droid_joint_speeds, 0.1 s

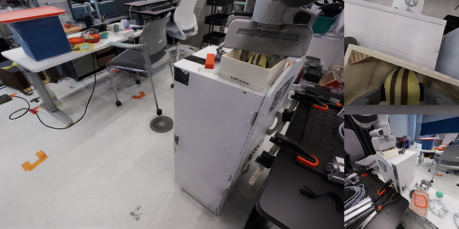R joints 26 28 -19 -136 28 161 103, 485 25 34, -1 0 -100, -97 -26 1, 42. Camera 360 537 239, 50 -57 -65, -75 -66 -1

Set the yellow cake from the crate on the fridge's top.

[0.46, -0.54, -0.53, -0.12, -0.44, -0.42, 0.37, 0.52]
